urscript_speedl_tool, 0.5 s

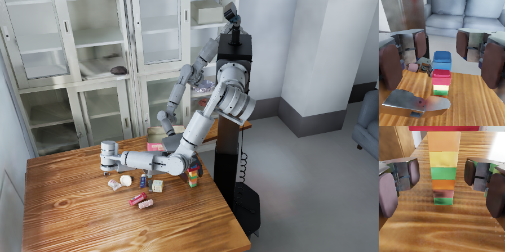R 23 1306 1417, 42 36 -83, -90 4 -44, 75. L 9 1176 1417, 86 25 45, 46 -2 -89, 54. Base. Camera 1367, 0 56 83, 100 0 0

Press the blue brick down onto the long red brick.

speedl(in_tool([0.003, -0.008, -0.093, 0.01, 0.00, -0.01]), a=5) # right
rq_move(0) # right
speedl(in_tool([-0.023, -0.091, -0.112, 0.11, -0.57, -0.63]), a=5) # left
rq_move(124) # left
set_base([0.000, 0.000, 0.004])
